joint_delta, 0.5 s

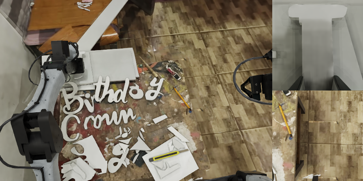R joints -12 77 99 -84 -7 -11, 277 -352 312, 48 1 -88, 0 -100 -1, 98. L joints -6 141 121 -33 3 -1, 615 242 66, 59 -11 -80, -12 -99 5, 27. Camera 91 54 800, 43 -7 -90, -17 -99 0

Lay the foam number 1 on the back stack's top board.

L498510494520467496496
